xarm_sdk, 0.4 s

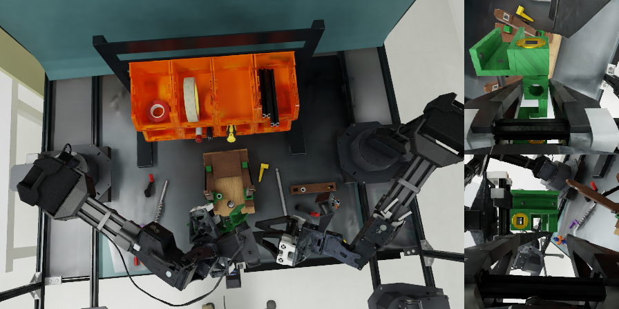R -210 -68 309, 34 90 -26, 35 -38 -86, 55. L -197 12 277, 36 -35 -87, -93 -25 -28, 28. Camera -198 -10 1043, 22 -1 -98, -8 -100 0
right.set_servo_cartesian([-210.2, -68.2, 308.7, -107.0, -26.4, -13.0])
right.set_gripper_position(824)
left.set_servo_cartesian([-196.6, 12.5, 277.1, -162.2, -24.3, -82.3])
left.set_gripper_position(419)

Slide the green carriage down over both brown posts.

right.set_gripper_position(836)
left.set_servo_cartesian([-193.0, 8.8, 290.5, -162.5, -26.4, -81.6])
left.set_gripper_position(0)
